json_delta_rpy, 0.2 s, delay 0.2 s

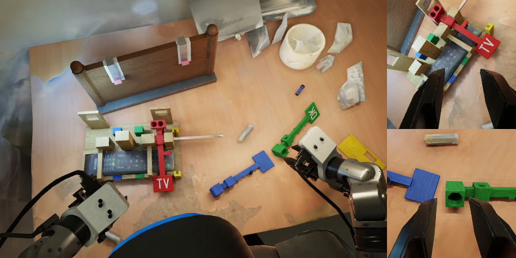R 158 -287 51, 64 27 -72, 40 -91 1, 30. L 213 84 157, 44 -55 -71, -90 -29 -33, 35. Camera 90 -14 687, 32 -14 -94, -40 -92 0

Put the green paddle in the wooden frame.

{"right": {"position": {"x": -1.7, "y": -0.6, "z": -1.2}, "rotation": {"roll": 0.1, "pitch": 0.0, "yaw": -0.1}, "grip": 0.38}, "left": {"position": {"x": -1.3, "y": 0.8, "z": -0.6}, "rotation": {"roll": 0.5, "pitch": -0.2, "yaw": -0.3}, "grip": 0.43}}
